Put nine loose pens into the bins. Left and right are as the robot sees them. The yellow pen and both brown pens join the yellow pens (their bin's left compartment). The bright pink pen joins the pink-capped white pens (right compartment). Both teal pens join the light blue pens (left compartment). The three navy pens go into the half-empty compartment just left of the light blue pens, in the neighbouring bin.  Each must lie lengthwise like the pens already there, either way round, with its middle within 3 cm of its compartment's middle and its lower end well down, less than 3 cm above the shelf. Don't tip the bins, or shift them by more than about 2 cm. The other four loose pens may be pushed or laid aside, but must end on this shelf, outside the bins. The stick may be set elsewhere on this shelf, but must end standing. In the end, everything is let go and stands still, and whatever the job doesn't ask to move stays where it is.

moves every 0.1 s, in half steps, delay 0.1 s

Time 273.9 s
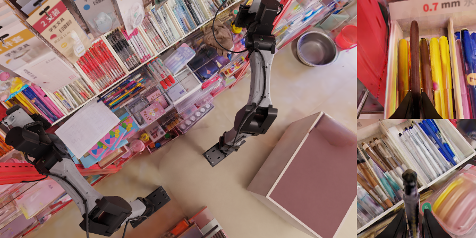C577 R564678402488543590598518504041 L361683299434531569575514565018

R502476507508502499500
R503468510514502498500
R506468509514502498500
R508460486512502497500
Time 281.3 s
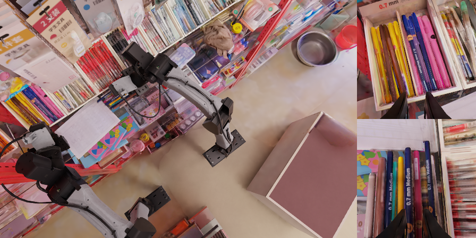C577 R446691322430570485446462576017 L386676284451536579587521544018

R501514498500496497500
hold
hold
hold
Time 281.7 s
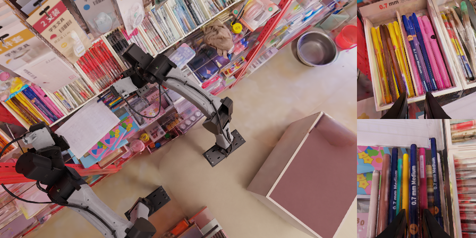C577 R447692321431571484445463575017 L386676284451536579587521544018

hold
hold
hold
R500496500
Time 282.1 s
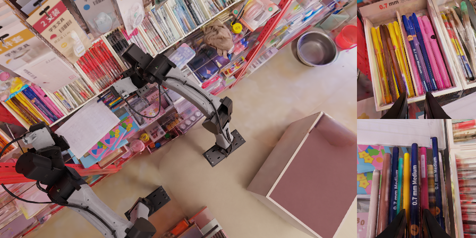C577 R446693321432571484444464575017 L386676284451536579587521544018

R500496500
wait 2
R499504502
R496510505498500499500
R496510505
R495516504
R495518504498500496500
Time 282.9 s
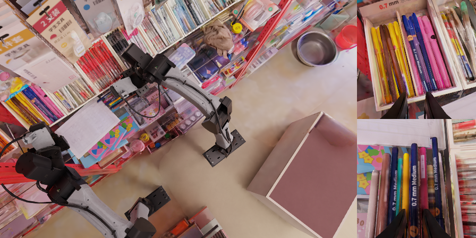C577 R446694322432571483444464575017 L386676284451536579587521544018

R495514504
R495518504
R496516505
R499510502
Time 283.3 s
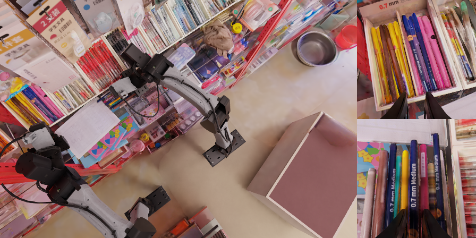C577 R445695322433572483444465575017 L386676284451536579587521544018

R499510502
R499510502
R499510502
R499510502
R499510502
R500508503
R500504503
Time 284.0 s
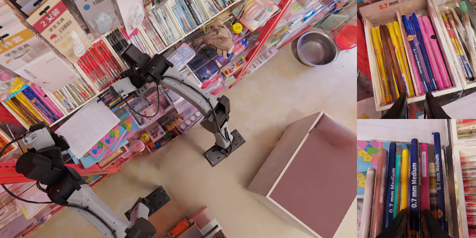C577 R445696322433572483444465575017 L386676284451536579587521544018

R502504501
R503504500
R503504500
R503506500
R503504500
R504504501
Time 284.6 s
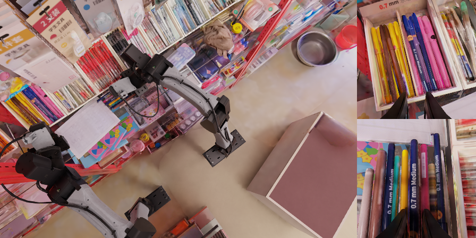C577 R445696322432571483444465575017 L386676284451536579587521544018

R504504501
R504504501
R503504500
R504504501
R504504501
R504504501
R503504500
R503504500
R503504500
R504504501
R503504500
R503502500500500497483
R503502500500500497483
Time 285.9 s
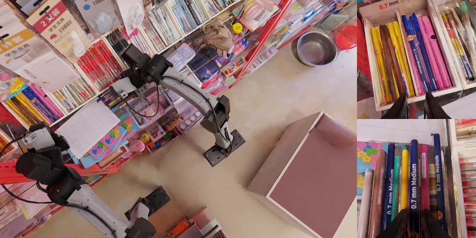C577 R445696322433572482443466575008 L386676284451536579587521544018

R500500503500502500492
R498498503500500500492
R498498503500500500492
R500490500502500501492
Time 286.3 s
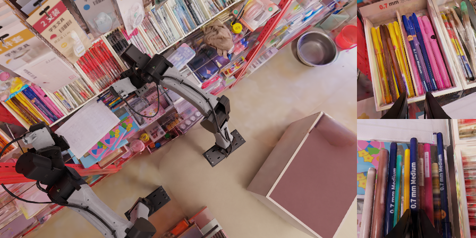C577 R446696322434573483443466575008 L386676284451536579587521544018

R501484498502500504492
R504470495504500508492
R506456492504500511492
R510450490506500512492
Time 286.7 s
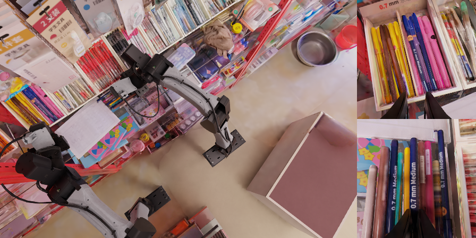C577 R446696322434573483443466575008 L386676284451536579587521544018

R511442488508500513492
R508444489506498515492
R503444490507498518492
R498446489507496518492
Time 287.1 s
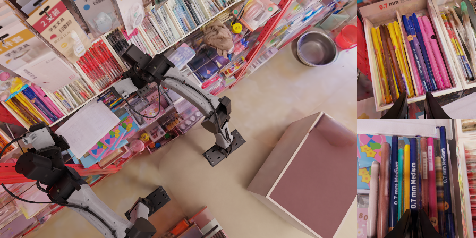C577 R448696322435575484443466575008 L386676284451536579587521544018

R497446490505496519492
R497448490505496519492
R497446490505496519492
R494450491504496518492
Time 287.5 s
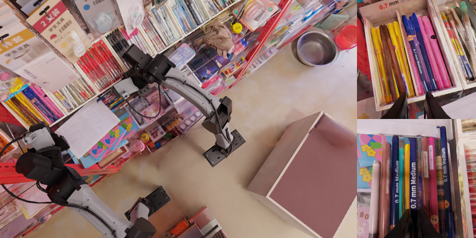C577 R449694322434574486444465575008 L386676284451536579587521544018

R490462493502496514492
R490482497500496510492
R490492500
R494496501
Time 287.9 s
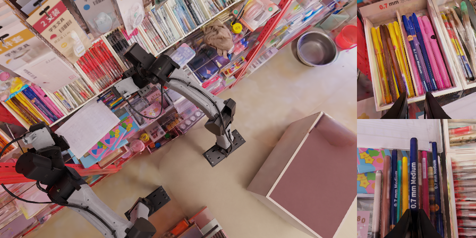C577 R448689321430570485445460574008 L386676284451536579587521544018

hold
hold
hold
hold
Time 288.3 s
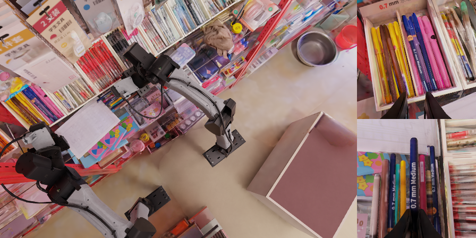C577 R447689320429569485445460573008 L386676284451536579587521544018

hold
R505500506499508502492 L511502506497506500483
R512496511496514505492 L524504511496512502483
R524490518494526511492 L549506522490522503495
R533482525492536517492 L573510533486534505500
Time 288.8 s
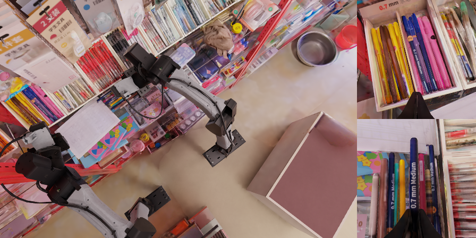C577 R449690321428568486448460576008 L387676285452537580588523542000

R537472531490544523492 L594512539481544505500
R532464537492548527492 L599512538481546505500
R519472535494538521492 L579512525485536504500
R517476538493540520492 L580516523482536504500
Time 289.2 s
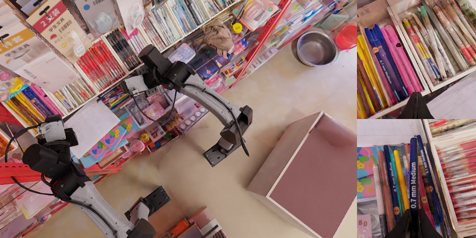C577 R455686323420560498467459585008 L399676292467540585593529522000

R520482540491542521492 L585518524480540503500
R522490534491538516492 L574514521483534502500
R527482538494540518492 L576520525482538501500
R527472543493542522492 L579534528477540500500
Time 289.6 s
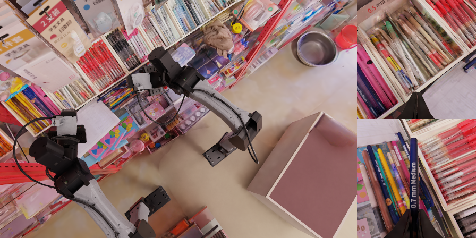C577 R459684327416553508484461591008 L409675296478544587594534506000

R525484537494538518492 L569536525478534499500
R530480543493540520492 L576538525477536500500
R532478547491544521492 L579538525477540500500
R529486542492538517492 L565532520480532500500
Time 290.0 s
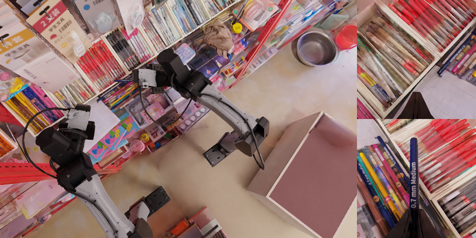C577 R463681331414546520502464593008 L419676301492550586592537487000

R535482549493542520492 L569536522478536499500
R540480556493544522492 L573540523476540502500
R554482571491552526492 L584542531475548503500
R561478582489554527492 L588548529472552504500
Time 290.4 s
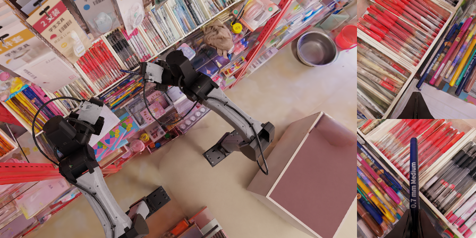C577 R469680337415540534522469592008 L429678307505556583586540468000

R563476586490554530492 L585552524472550504500
R565478587490552530492 L581552519472550504500
R547482564493540522492 L562546507477538500500
R547482564493540522492 L561544506477538500500
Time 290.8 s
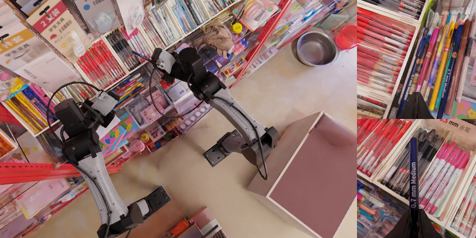C577 R479677349421533551546477586008 L439681313519564575574540447000

R552480567493542525492 L564544508476540502500
R548486559494538521492 L560538508480536500500
R552486564494540521492 L554548506477532497500
R555482567495542524492 L544556501474528495500
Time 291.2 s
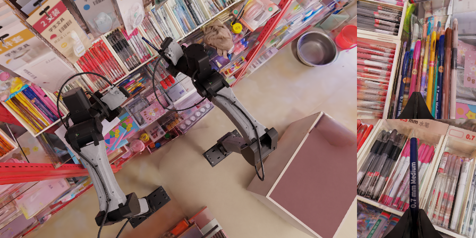C577 R484675356427529562560485579008 L446684316527569568564540434000

R550486560494536521492 L537548501478524493500
R546490572494536521492 L531552499479518491500
R538496582493534520492 L523552493480512490500
R537498591494534518492 L518548493481508488500
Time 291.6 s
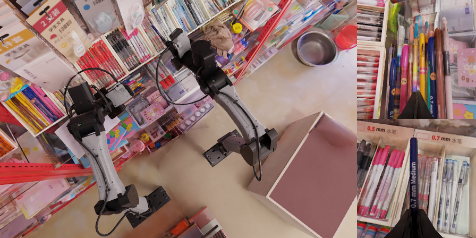C577 R491673365434525571572493569008 L448688318531573562558537428000

R524494601496530515492 L518540493483506489500
R511484601500522513492 L519534492486506489500
R501480604503518512492 L518528489487506490500
R503486575503514510492 L518524489487506490500
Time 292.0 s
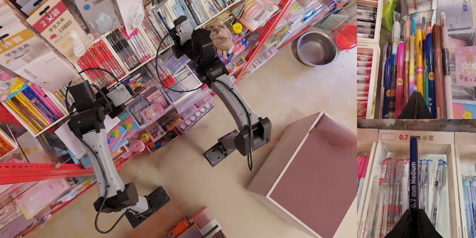C577 R493674379441525577579498562008 L448690319531574560558535427000

R500496566502510507492 L518524489487506490500
R497500560502508504492 L518524489487506490500
R496500562502508504492 L516520492492506491500
R496516548500506503492 L512512494495504494500
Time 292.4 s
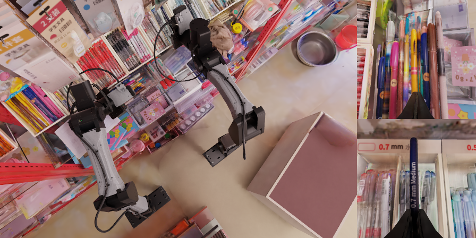C577 R492675388443525578580499560008 L449692318534575557558531425000

R497524530499506502492 L508506496
R499524522500506500493 L505506496
R498520519 L501506498
R498526519498506499492 L498506499
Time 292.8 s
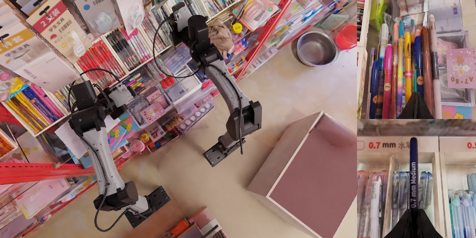C577 R492676390443526578580499559008 L450693318536575556558529424000

R498532519496506499492 L498504499
R498538519496506499492
R499538517497506498493
R499538517497506498492
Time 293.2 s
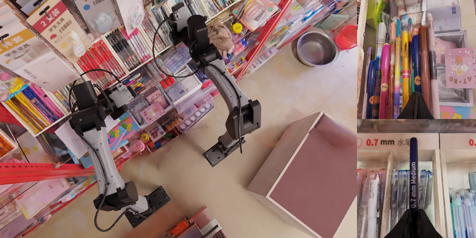C577 R492678391443527578580499559008 L450693317536575555558529423000

R501534516497506498493
R501532516497506498492
R500528513498506499493
R500528513498506499492
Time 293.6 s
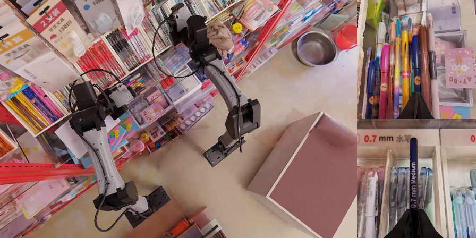C577 R491679391443527577580499559008 L450693317536575555558529423000

R502528514498506499493
R502526514498506499493
R502522511
R501514508
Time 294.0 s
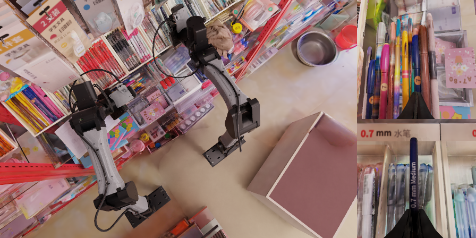C577 R491682392444528578581499559008 L450693317536575555558529423000

R504502505
R503496502
hold
hold
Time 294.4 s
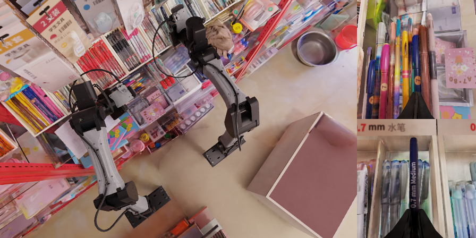C577 R492683393445528579582499558008 L450693317536575555558529423000

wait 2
L499506502497500500500
L498510503
L498514506
L497516508496500499500
L497520508493500500500
L497522508493500500500
L495518506
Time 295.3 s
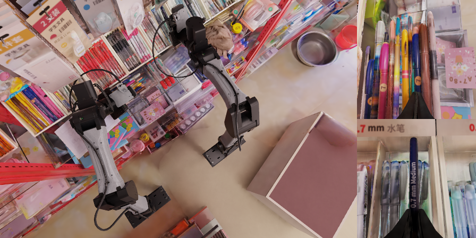C577 R492683393445528579582499557008 L450695318537576554558527423000

L498512503
L498510503
L498510503
L498512503496500499500
L498512503
L498512503
L498510503
